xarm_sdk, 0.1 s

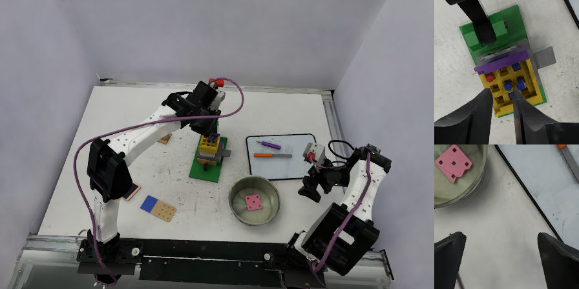R 214 -336 154, 37 63 -69, 86 -50 1, 76. L 393 -2 166, 47 -28 -83, -48 -88 2, 21. Camera -152 -48 935, 54 1 -84, 3 -100 1
right.set_servo_cartesian([213.6, -336.1, 154.1, 179.5, -46.6, 60.2])
right.set_gripper_position(712)
left.set_servo_cartesian([392.7, -1.9, 166.0, 178.4, -33.4, -28.0])
left.set_gripper_position(196)

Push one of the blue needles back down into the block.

right.set_servo_cartesian([213.6, -336.0, 154.0, 179.4, -46.5, 60.3])
right.set_gripper_position(717)
left.set_servo_cartesian([401.9, 3.2, 159.3, 179.6, -33.1, -24.6])
left.set_gripper_position(199)
